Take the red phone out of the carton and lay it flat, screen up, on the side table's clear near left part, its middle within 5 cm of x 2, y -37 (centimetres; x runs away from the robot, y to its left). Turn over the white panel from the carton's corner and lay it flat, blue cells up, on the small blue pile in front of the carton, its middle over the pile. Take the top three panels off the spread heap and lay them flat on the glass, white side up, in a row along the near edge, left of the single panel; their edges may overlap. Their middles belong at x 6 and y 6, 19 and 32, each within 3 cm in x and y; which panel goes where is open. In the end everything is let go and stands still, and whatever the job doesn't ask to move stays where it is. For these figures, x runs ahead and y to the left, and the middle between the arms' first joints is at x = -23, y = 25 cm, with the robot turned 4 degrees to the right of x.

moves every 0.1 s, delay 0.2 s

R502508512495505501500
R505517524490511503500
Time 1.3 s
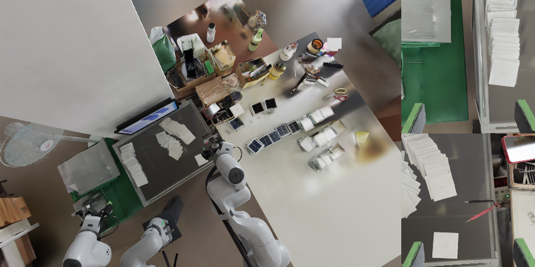C582 R518744270474586543586500550091e580704132 L360751178477589539586500552091e451703060

R505517527490511503500
R506519536488514504500
R506519541486516505500
R504515536488514504500
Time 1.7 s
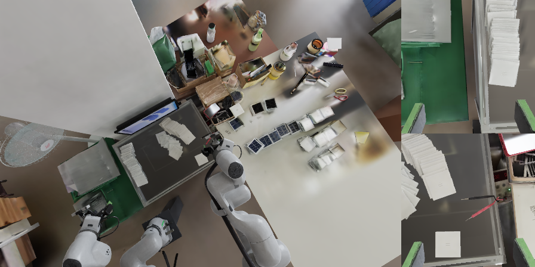C582 R520749274476589538590506542091e578699137 L360751178477589539586500552091e451703060

R505516540487515504500
R505518542486516505500
R504514536488514505500
R504517540487515505500
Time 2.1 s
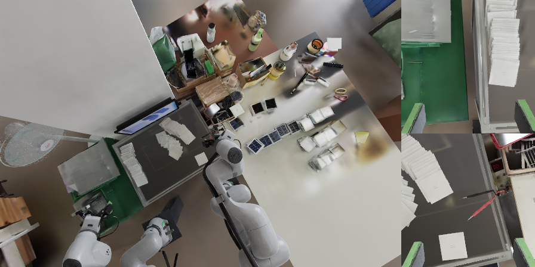C582 R522755283478593530595514528091e572689149 L360751178477589539586500552091e451703060

R504518542486516505500
R503514537488514504500
R505517539487515504500
R505519541485516505500
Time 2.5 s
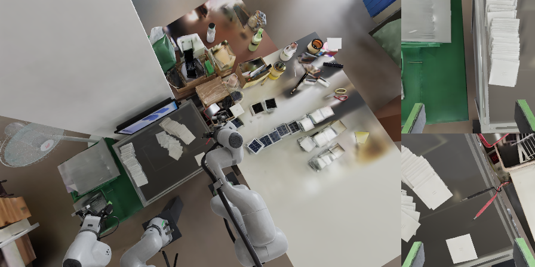C582 R523761292477595522597521512091e566682163 L360751178477589539586500552091e451703060

R504515534487513504500
R505517536486514504500
R505519537484516505500
R503514531486513504500
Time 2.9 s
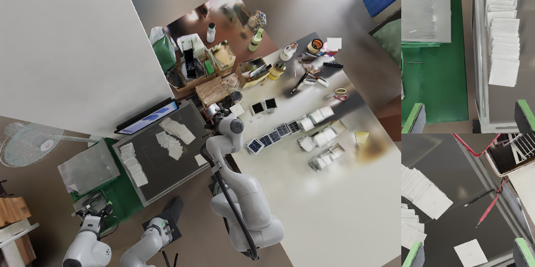C582 R525767302476596514597525497091e560678177 L360751178477589539586500552091e451703060

R504516534485514504500
R504518537484516505500
R503514532486513504500
R504516535485514504500
